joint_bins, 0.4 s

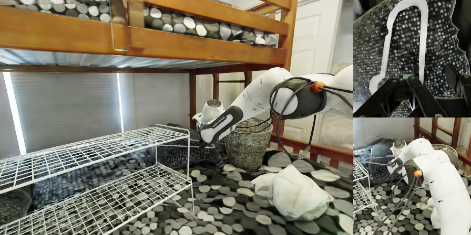R joints -1 51 -7 -76 -15 161 -47, 871 -113 156, 54 -22 -81, -65 51 -57, 42. Camera 75 526 545, 84 -49 -21, -51 -86 -2

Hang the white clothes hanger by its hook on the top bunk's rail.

126 145 130 149 128 125 126 121
